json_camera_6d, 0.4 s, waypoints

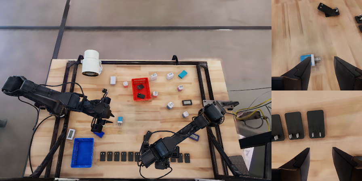R 126 328 921, 6 40 91, -99 -6 9, 29. L -132 155 923, 64 43 63, -21 89 -40, 29. Camera 1041, 1 -41 -91
{"right": {"position": [0.126, 0.328, 0.921], "rotation": [-0.092, 0.913, -0.397, -0.994, -0.062, 0.088], "gripper": 0.029}, "left": {"position": [-0.132, 0.155, 0.923], "rotation": [0.737, -0.119, -0.665, -0.213, 0.893, -0.396], "gripper": 0.029}}

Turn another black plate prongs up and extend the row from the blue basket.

{"right": {"position": [0.077, 0.245, 0.959], "rotation": [-0.593, 0.734, -0.331, -0.803, -0.508, 0.311], "gripper": 0.041}, "left": {"position": [-0.132, 0.155, 0.923], "rotation": [0.737, -0.119, -0.665, -0.213, 0.893, -0.396], "gripper": 0.030}}
